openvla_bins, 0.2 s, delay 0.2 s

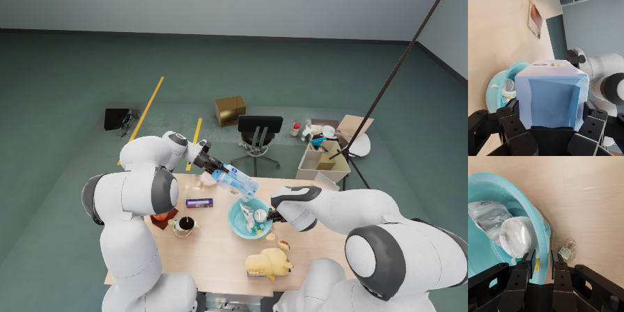R 188 314 1010, -44 51 74, 89 38 26, 21. L -43 89 974, 84 54 5, 30 -39 -87, 70. Camera 1064, 2 -63 -78

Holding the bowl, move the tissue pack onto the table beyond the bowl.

134 120 118 129 127 127 95 134 117 132 141 106 143 92
